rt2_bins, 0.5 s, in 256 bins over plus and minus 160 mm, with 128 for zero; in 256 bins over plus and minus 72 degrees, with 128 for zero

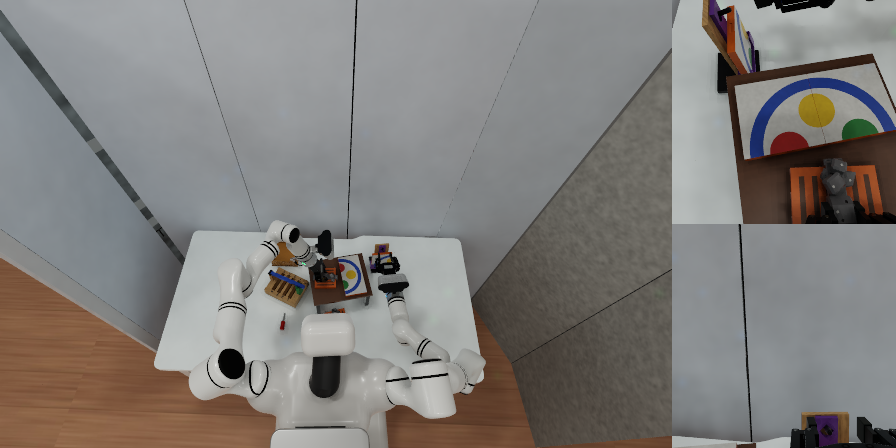R 504 -183 176, 96 13 -24, 13 -99 -1, 40. L 429 41 145, 2 -34 -94, -100 -6 0, 20. Camera -158 -34 1384, 55 3 -83, 4 -100 -1

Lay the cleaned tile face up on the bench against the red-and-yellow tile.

0 103 140 129 98 115 143 130 128 129 137 128 128 128 255
